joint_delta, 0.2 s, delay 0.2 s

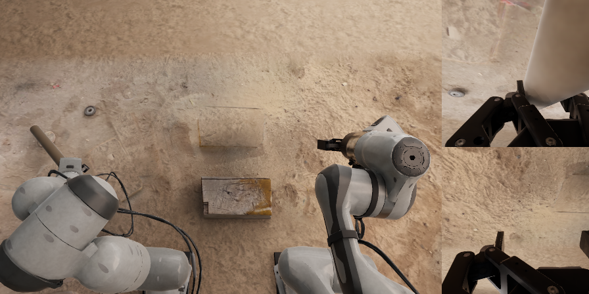R joints -5 -63 -8 -160 -4 126 -6, 349 -315 405, 48 -1 -87, 2 100 0, 87. L joints -2 2 53 -164 7 201 -5, 328 624 150, 39 45 -80, -75 66 0, 43. Camera 0 10 1162, 41 3 -91, 1 -100 -3

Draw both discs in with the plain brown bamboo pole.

R500500500500500500500501 L585535495537623496394460
